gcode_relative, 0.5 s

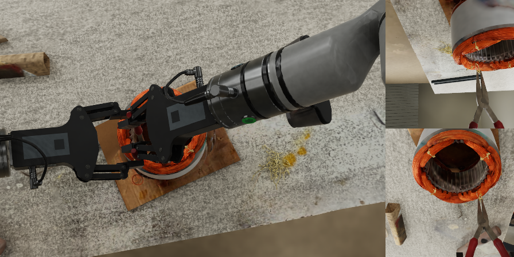R 336 76 250, -4 75 -66, -100 -8 -3, 23. L 336 83 230, 9 -95 -30, 100 8 3, 57. Camera 215 13 777, 23 -2 -97, -8 -100 0

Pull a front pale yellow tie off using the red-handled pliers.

T1 G91 G1 X-9.2 Y-132.7 Z-10.2 A9.6 B0.3 C-9.0 S26.4
T2 G91 G1 X-8.1 Y-130.1 Z-7.8 A9.8 B0.2 C-8.8 S29.7
